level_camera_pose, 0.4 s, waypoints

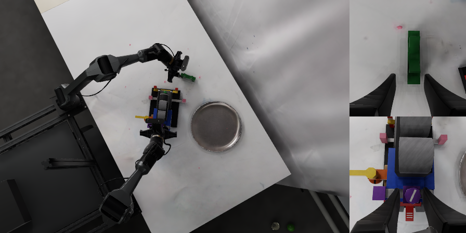R -66 1296 165, 5 84 55, 100 -3 -5, 32. L 36 1404 461, 47 87 -16, -32 0 -95, 40. Camera 1442, 0 99 16, 100 0 0
R483824291505584555600497495032 L509851365547587484468500405040

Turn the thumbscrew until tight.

R483824283510584553600492494000 L511853364548586484468501405040
